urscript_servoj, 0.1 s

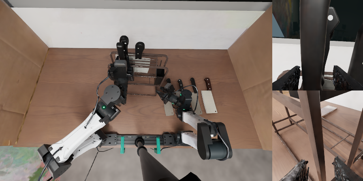R joints 3 78 15 42 -44 -13, 310 -122 137, 64 72 -27, 75 -67 -1, 29. L joints -46 61 55 19 -40 4, 322 89 450, 98 -6 18, -7 -100 6, 42. Camera -8 39 895, 38 -1 -93, 0 -100 1
servoj([0.0535, 1.3527, 0.2625, 0.7309, -0.7753, -0.2352]) # right
rq_move(176) # right
servoj([-0.7985, 1.0690, 0.9606, 0.3280, -0.6992, 0.0682]) # left
rq_move(138) # left

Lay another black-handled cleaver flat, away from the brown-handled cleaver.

servoj([0.0535, 1.3632, 0.2674, 0.7375, -0.7739, -0.2340]) # right
rq_move(194) # right
servoj([-0.7969, 1.0719, 0.9584, 0.3319, -0.6987, 0.0676]) # left
rq_move(140) # left
